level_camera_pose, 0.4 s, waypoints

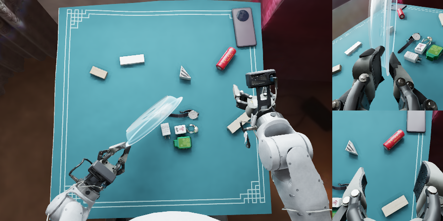R 244 780 194, -15 58 80, 99 2 17, 75. L -118 824 14, 64 9 76, 73 25 -64, 6. Camera 992, 0 99 15, 100 0 0
R561695299485558580599502517075 L471706253564509576573525436006

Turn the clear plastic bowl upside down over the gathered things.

R561695299485558580599502517076 L484707254568507573553563444000
